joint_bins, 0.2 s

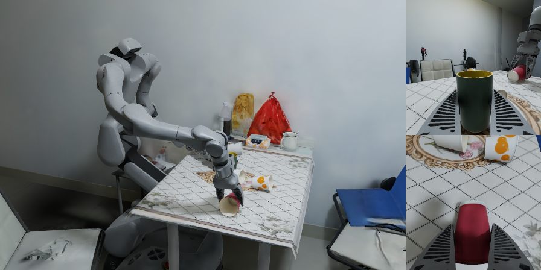R joints -14 -47 -64 -66 2 -9 70, 600 -240 44, 10 35 -93, 99 -1 11, 83. L joints 95 11 0 -85 -10 -27 -31, 492 120 58, 85 -52 -5, -52 -85 0, 71. Camera 958 -1612 868, -32 88 -34, 94 34 0

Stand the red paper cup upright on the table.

129 119 129 107 124 122 128 167 137 130 126 103 141 138 139 139
